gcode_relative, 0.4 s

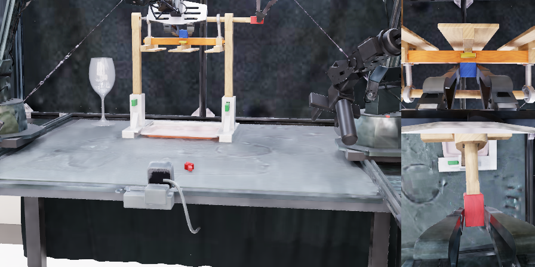R 211 -173 325, 4 35 -94, 100 -5 2, 19. L 211 30 285, 90 -4 -44, 4 100 -1, 24. Camera -1398 -212 321, 97 12 -19, 12 -99 1

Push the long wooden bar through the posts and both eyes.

T1 G91 G1 X-0.6 Y7.7 Z-0.2 A0.0 B0.0 C0.0 S0.0
T2 G91 G1 X0.0 Y0.0 Z0.0 A0.1 B-0.1 C-0.1 S0.0
